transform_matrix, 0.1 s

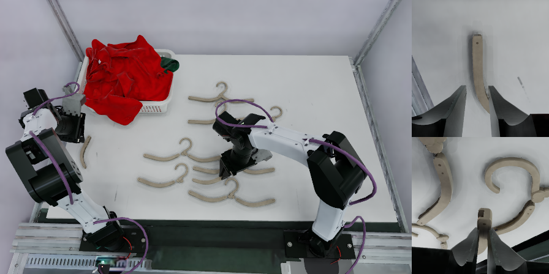R 199 -25 54, -9 10 -99, -88 -47 3, 11. L 324 474 62, 46 -10 -88, -20 -98 0, 25. Camera -156 15 947, 48 2 -87, 3 -100 -1
right matrix: 0.461 -0.883 -0.088 0.199 -0.878 -0.468 0.097 -0.025 -0.127 0.032 -0.991 0.054; gripper: 0.011
left matrix: 0.866 -0.199 0.458 0.324 -0.174 -0.980 -0.096 0.474 0.468 0.003 -0.884 0.062; gripper: 0.025

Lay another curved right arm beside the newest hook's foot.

right matrix: 0.410 -0.910 -0.062 0.197 -0.904 -0.415 0.106 -0.009 -0.122 0.012 -0.992 0.057; gripper: 0.000
left gripper: 0.024
